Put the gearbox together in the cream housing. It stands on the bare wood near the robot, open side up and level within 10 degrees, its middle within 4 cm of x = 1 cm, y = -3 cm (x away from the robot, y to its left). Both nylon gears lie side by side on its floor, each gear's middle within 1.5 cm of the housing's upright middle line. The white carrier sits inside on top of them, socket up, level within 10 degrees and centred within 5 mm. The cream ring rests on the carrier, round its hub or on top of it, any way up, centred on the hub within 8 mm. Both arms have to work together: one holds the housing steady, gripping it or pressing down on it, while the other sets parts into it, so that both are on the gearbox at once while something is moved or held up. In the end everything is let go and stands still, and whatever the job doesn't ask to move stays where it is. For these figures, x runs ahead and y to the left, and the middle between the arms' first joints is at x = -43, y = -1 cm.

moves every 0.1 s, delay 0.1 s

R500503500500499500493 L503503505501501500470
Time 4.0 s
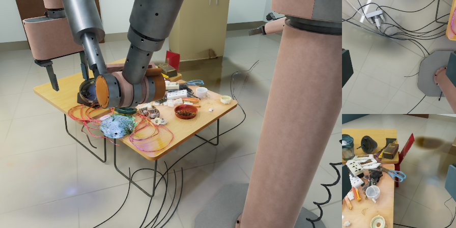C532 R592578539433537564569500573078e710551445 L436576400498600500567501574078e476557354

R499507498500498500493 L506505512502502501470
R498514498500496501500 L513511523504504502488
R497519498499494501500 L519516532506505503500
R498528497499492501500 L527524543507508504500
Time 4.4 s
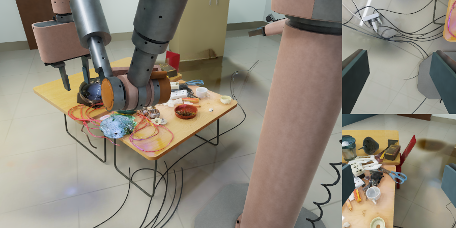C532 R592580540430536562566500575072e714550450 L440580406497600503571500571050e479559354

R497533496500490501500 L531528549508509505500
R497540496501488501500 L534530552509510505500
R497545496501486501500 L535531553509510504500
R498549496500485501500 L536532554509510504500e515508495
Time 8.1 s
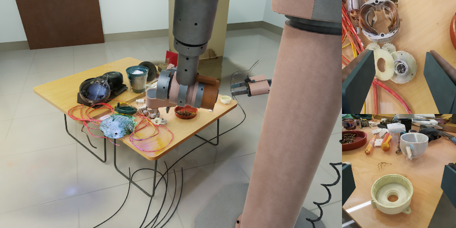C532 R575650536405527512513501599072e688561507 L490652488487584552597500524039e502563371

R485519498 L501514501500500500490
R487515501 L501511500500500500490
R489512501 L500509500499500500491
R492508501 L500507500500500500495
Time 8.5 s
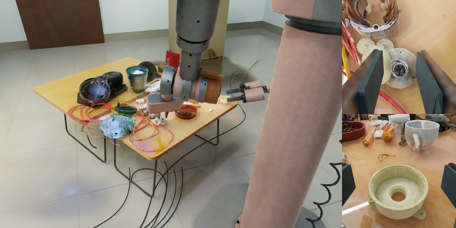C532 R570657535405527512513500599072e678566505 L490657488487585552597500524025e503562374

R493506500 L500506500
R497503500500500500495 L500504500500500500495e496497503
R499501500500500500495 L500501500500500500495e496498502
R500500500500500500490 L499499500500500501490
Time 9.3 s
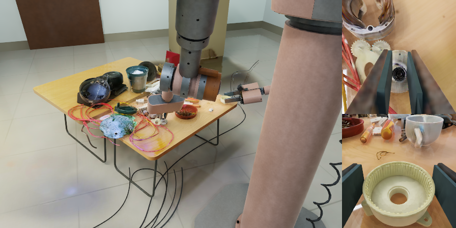C532 R568660535405527512513500599054e673567504 L491658490487584553597499524011e503561375

R499500500500500500490 L500500500500500500495
R500500500500500500495 L500500500500500500495
R500500500500500500495 L500500500500500500505
R500500500500500500495
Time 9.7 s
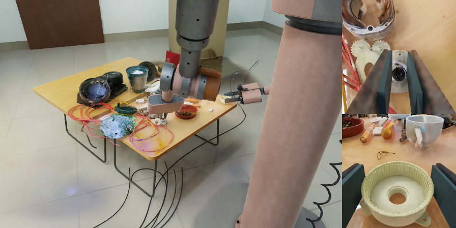C532 R568660535405527512513500599052e673567504 L491658490487584553597499524011e503561375

R500500500500500500505
hold
hold
R500494500 L501499499
R500487500 L501497499
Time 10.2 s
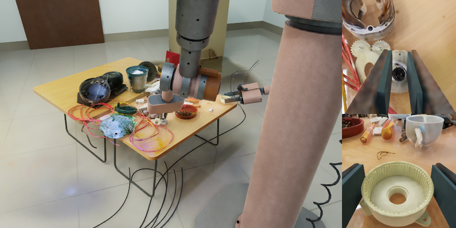C532 R567659535405527512513500599052e674567504 L491658490487584553597499524011e503561375

R499476500 L505498497
R499470498 L509500495
R492476490 L511500493
R485484483 L511499492
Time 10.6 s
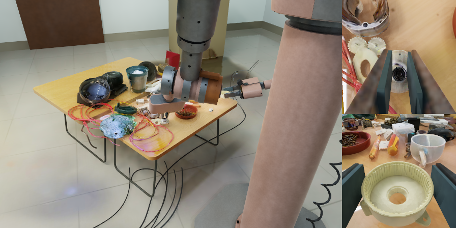C532 R565649533404527512512500599052e682564505 L494657488487584553597499524011e504562372

R472493469 L508494492
R461498455 L505489491
R453499447 L501486489
R452500446 L499486487
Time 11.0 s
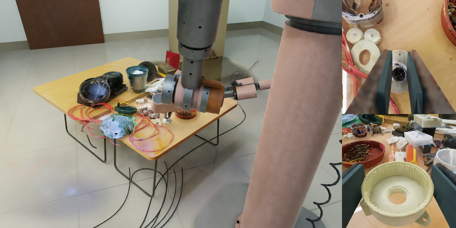C532 R554648521405528512513500599052e680566500 L495654485487584553597499524011e504565367

R452500446 L498491481
R453500447 L498496476
R454501448 L497501471
R455501450 L497503469
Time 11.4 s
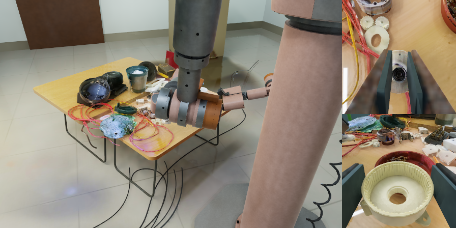C532 R535648499405527512512500599052e668572487 L495651477487584553597499525011e502568358

R462501458 L497503472e506509471
R466500463 L497503475e508508475
R476506474 L498505483
R485513484 L499507488
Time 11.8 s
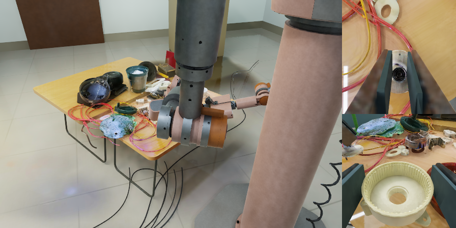C532 R521649482405528512512501599052e655575475 L494652467488584553597499524011e503571347

R493520492 L500511494
R497524497 L500514497
R499519500 L499512499
R499511500 L499509499
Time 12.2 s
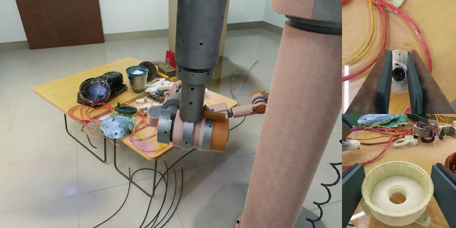C532 R519658480405528512513500599052e644574471 L493657463487584552597500524011e503571345

R499507500 L500506500
R499505500 L500505500
R500503499 L500502500
hold
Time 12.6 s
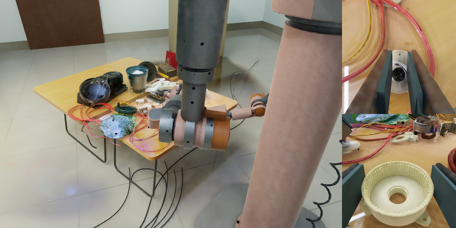C532 R518659480404527512513501599052e639574471 L493658464487584553597500524011e503571346

hold
hold
L500501500500500500515
L500501500500500500515
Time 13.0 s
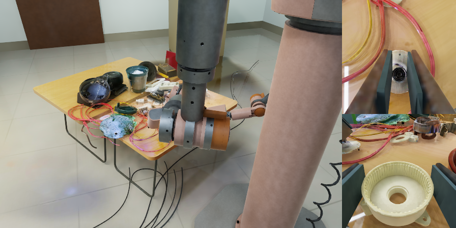C532 R518659480404527512513501599052e639574471 L493659464487584553597500524016e503571346

L500500500500500500506
hold
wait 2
L500494500
L500489500
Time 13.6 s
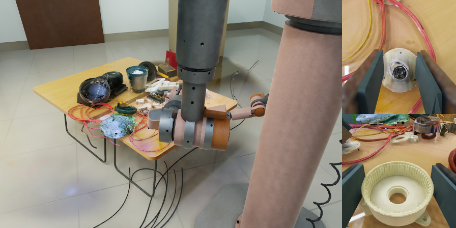C532 R518659480404527512513501599052e639574471 L493659464487584552597500524026e503571346

L499484505500500500509
L498482509500500500509
L494485524
L490489538
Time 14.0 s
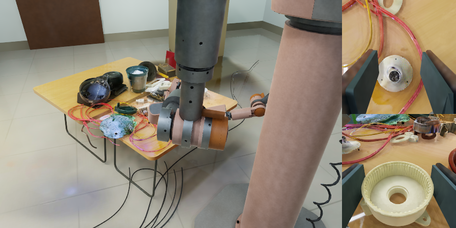C532 R518659480404527512513501599052e639574471 L493653466487585552597499525034e502570348

L489489544
L490489544
L491492536
L493495529
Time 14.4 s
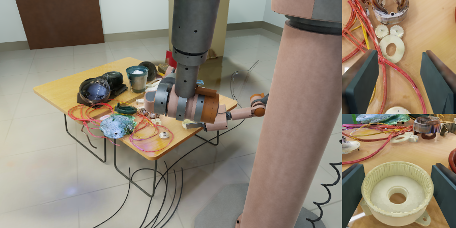C532 R518659480404527512513501599052e639574471 L488650482487584552597500524034e501566363

L496504517
L498512509
L499514503
L500514500
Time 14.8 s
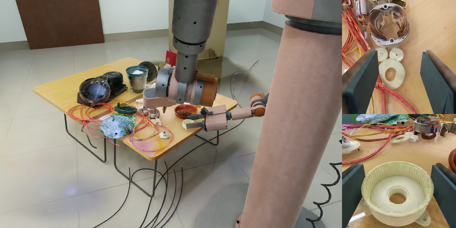C532 R518659480404527512513501599052e639574471 L487653489487584552597500524034e501562372

L500510500e497496506
L500508500e496496506
L499504501
hold
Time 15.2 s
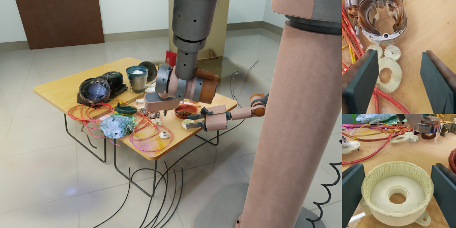C532 R518659480404527512513501599052e639574471 L488656489487584553597499524034e501561374

hold
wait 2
L500502499500500500495
L500505498500500500495
L501508497500500500493
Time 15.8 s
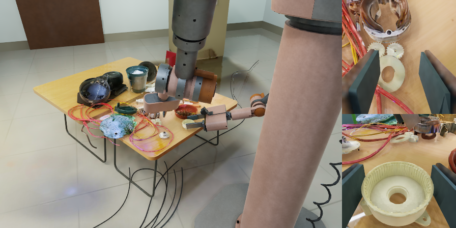C532 R518659480404527512513501599052e639574471 L487657489487584552597500524031e501561374

L501509497500500500493
L501508498499500500493
L501508499499500500494
L501508500
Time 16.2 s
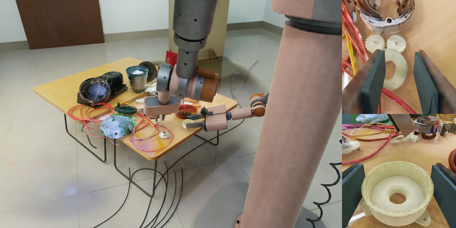C532 R518659480404527512513501599052e639574471 L487660487487585552597500524022e502560375

L500508500
L500507500
L500506500
L500503500500500500495
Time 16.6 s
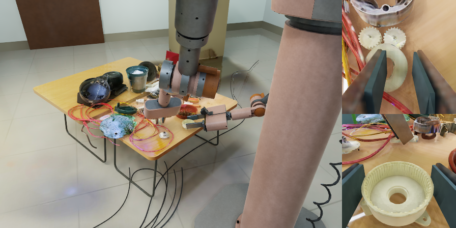C532 R518659480404527512513501599052e639574471 L487664487487585552597500524021e503560377

L500501500500500500495
L500500501500500500493
L500500500500500500493
L500499500500500500494
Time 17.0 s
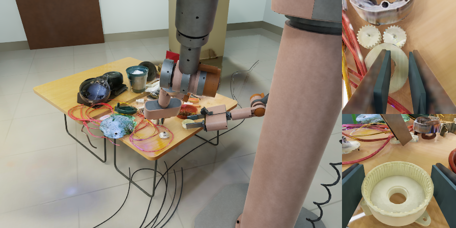C532 R518659480404527512513501599052e639574471 L487664487487585551597500524013e503559377

L500500500500500500495
L500500500500500500495
L500500500500500500495
L500500500500500500506
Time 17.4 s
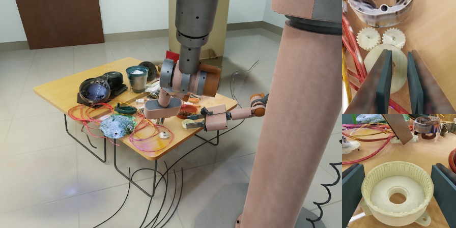C532 R518659480404527512513501599052e639574471 L487664488487585552597500524012e503559377

hold
hold
hold
hold
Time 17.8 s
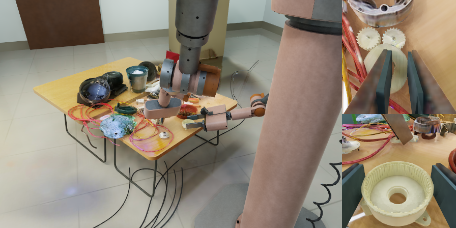C532 R518659480404527512513501599052e639574471 L487664488487585552597500524012e503559377

L505499501
L511499502
L516497502
L519495500
L525494498
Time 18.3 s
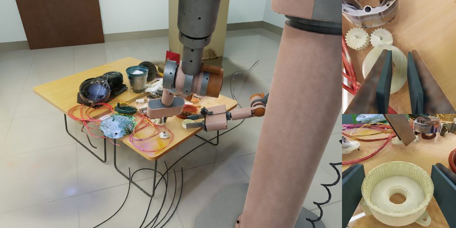C532 R518659480404527512513501599052e639574471 L491663488487585552597500525012e505560377

L530494495
L527501496
L523507498
L513508496
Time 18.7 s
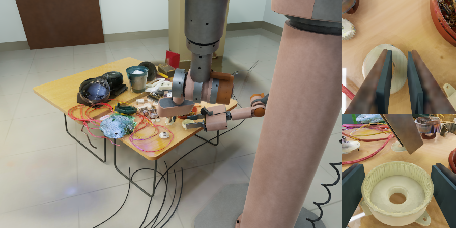C532 R518659480404527512513501599052e639574471 L503662487487585552597500525012e510563373

L506506495
L502504497
L500502499
hold
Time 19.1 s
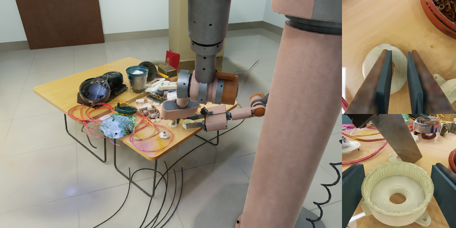C532 R518659480404527512513501599052e639574471 L505663486487585552597500524012e512564373

hold
hold
L500500499500500500514
L500500500500500500506
hold
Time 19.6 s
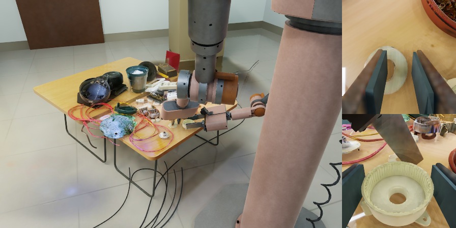C532 R518659480404527512513501599052e639574471 L505663486487585552597500524020e512564373

hold
hold
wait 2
L500494500
L501488500
